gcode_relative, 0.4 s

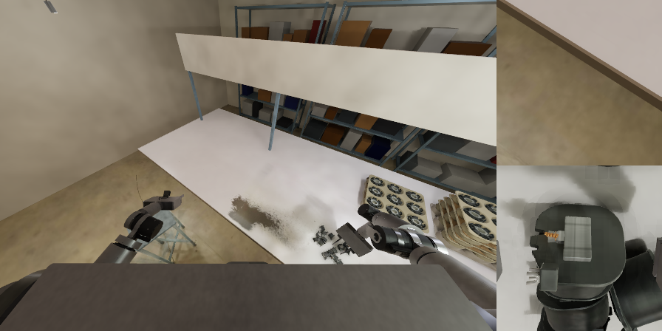R 289 -527 39, -18 37 -91, -90 -44 0, 47. L 508 422 239, 75 -1 -66, -1 -100 1, 78. Base. Camera 80 -1 950, 69 0 -72, 0 -100 1

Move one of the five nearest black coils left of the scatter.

T1 G91 G1 X-5.0 Y6.9 Z-14.9 A0.6 B0.7 C0.0 S46.8
T2 G91 G1 X0.1 Y0.1 Z0.3 A0.0 B0.0 C0.0 S76.7
